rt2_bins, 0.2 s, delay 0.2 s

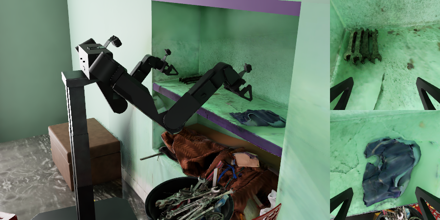R 586 -385 124, 65 -2 -76, -2 -100 1, 100. L 508 252 95, 88 -1 -48, -1 -100 0, 99. Camera -327 -1708 626, 35 87 -34, 93 -37 0

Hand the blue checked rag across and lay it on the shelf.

0 131 124 127 129 134 128 3 132 129 128 130 129 127 2
